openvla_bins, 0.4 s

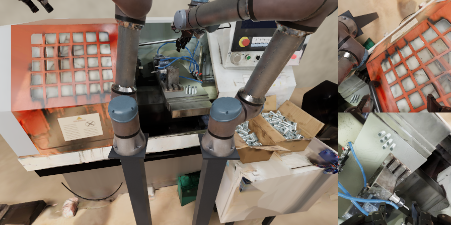R 72 -403 1014, -26 44 86, -65 58 -50, 44. L -472 -381 609, 22 50 84, -89 -25 39, 88. Camera 732, 0 -84 -55

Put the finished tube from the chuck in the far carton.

57 112 183 136 86 85 128 117 132 124 128 134 132 255
